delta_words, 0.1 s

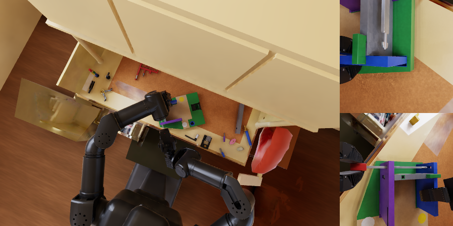R -27 1032 -12, -16 86 48, 97 5 24, 14. L 4 1058 187, 26 96 6, -23 1 97, 12. Camera 1126, 0 99 12, 100 0 0

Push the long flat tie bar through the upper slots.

R left 1 up 1 away 2 tipaway 0 close 14 L right 0 tipaway 0 close 12
